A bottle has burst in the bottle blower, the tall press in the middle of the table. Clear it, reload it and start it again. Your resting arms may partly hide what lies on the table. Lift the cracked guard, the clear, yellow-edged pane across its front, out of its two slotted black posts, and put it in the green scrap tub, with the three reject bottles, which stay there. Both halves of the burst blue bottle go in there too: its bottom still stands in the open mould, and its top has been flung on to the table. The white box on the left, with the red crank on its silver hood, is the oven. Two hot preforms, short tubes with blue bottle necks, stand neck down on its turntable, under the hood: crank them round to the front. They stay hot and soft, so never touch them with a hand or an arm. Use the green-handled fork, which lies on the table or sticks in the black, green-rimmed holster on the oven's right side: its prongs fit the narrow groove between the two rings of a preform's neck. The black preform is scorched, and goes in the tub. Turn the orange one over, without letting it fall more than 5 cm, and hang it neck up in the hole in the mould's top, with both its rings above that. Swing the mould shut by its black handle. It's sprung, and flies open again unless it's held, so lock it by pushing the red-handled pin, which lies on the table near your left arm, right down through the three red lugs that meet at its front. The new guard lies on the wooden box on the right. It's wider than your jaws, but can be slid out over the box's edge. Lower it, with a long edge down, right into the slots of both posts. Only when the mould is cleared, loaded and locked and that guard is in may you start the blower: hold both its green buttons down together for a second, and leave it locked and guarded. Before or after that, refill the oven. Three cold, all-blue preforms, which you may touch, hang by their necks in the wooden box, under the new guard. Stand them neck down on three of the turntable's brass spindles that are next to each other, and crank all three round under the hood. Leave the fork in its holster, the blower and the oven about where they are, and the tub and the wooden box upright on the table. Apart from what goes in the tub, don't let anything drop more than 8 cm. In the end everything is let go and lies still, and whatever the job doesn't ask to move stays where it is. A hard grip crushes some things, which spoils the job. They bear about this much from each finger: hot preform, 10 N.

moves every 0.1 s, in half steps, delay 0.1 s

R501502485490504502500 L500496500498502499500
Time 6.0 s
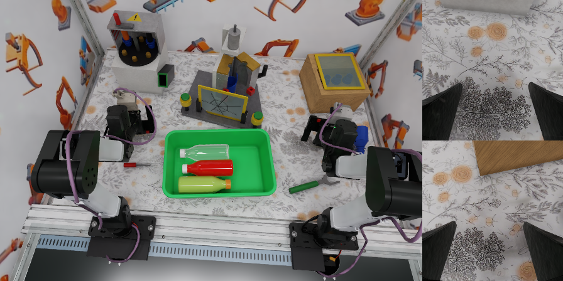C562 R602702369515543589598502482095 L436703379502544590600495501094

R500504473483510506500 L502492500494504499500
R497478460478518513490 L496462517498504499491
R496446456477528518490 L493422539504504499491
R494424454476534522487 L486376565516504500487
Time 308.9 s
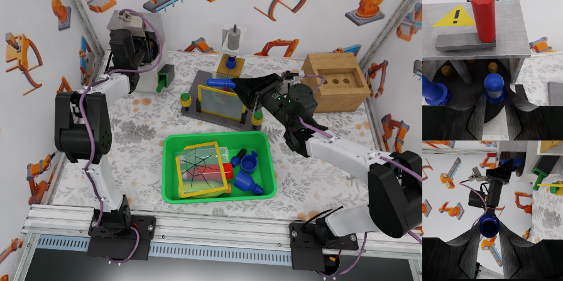C562 R520642372438500578499600499025 L445663432512520597599500488022

hold
hold
hold
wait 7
L502502500500500500514
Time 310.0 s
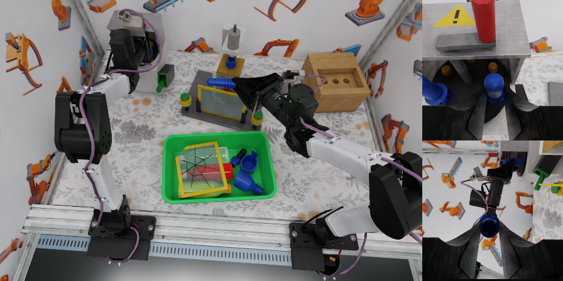C562 R520641372438500578499600500025 L445663432512520597599500488022

L500502500500500500506
L500494500502500500516
L499478502508498498510
L496474482506498499509
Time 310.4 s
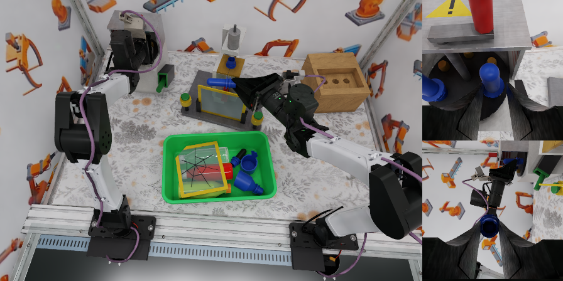C562 R520641372438500578499600500025 L445665431513523596599499487036

L495468460
L495460444506500499500
L497452441508500498500
L504410454520500489500
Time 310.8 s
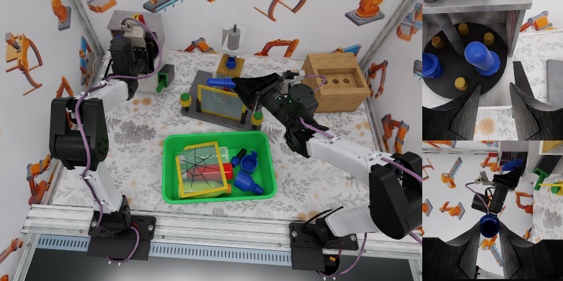C562 R520641372438500578499600500025 L445671421513533593599498486041

L509390457526498480500
L521374466533496466500
L533364474537494455500
L542364476537494446505
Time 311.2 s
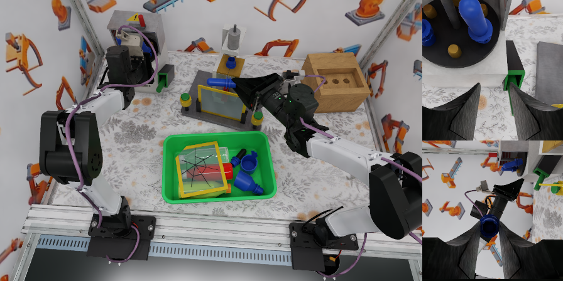C562 R520641372438500578499600500025 L446672410516538591599489487041

L544366476536494442505
L551366474535494439505
L553362473535494439500
L552360476537494436500
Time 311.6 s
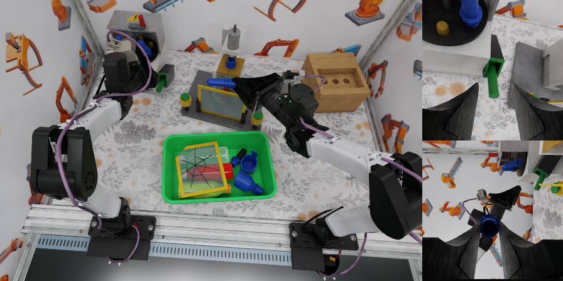C562 R520641372438500578499600500025 L452668401520536591593465493047

L549362474537492436500
L545366473537490436500
L543364474537490436500
L542356476539488436505
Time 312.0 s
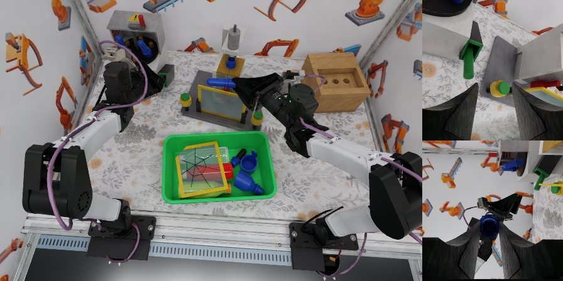C562 R520641372438500578499600500025 L459666391525534591581442499047

L528358496542490451505
L528358496544488449500
L528358489543488445500
L536358477541486439500
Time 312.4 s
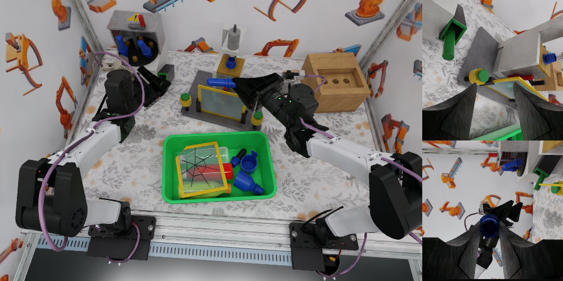C562 R520641372438500578499600500025 L465664385529531590567425504052

L521356493544486451500
L519350494546484448500
L518354490544482443500
L525356476540482435505
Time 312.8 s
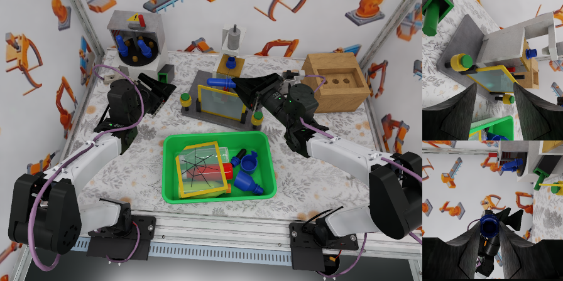C562 R520641372438500578499600500025 L470661378532527591551414508052

L514354491543482447505
L510350491545480445500
L511350487543478439500
L518352473542478433500
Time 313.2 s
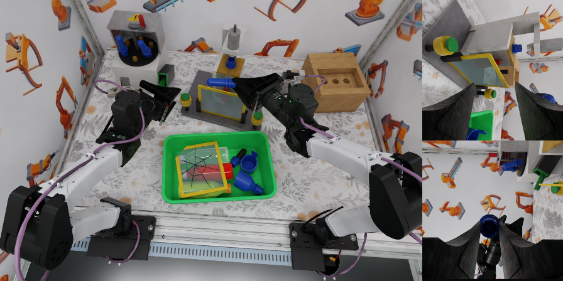C562 R520641372438500578499600500025 L475659372533523592533406512056

L507352486542478443506
L491354506543478455506
L505364505540482458500
L535374490538488458500
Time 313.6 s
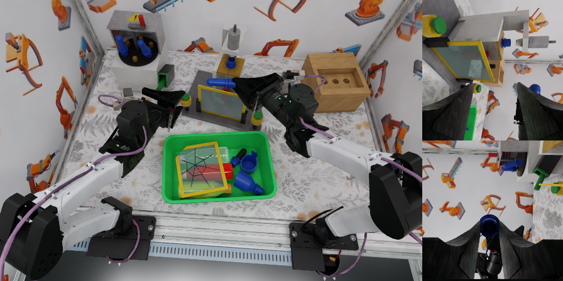C562 R520641372438500578499600500025 L480657368531519593518403514062

L549378482538494458500
L554380485536490461505
L547382497535486465505
L546384502534484468500
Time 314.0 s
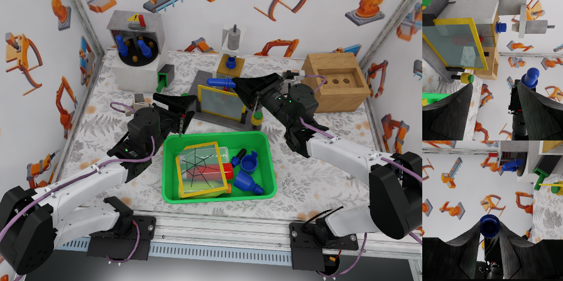C562 R520641372438500578499600500025 L490656362537517591514402513065

L535378508535482465500
L524366515537482463500
L509356521538482460500
L500352525538482460500
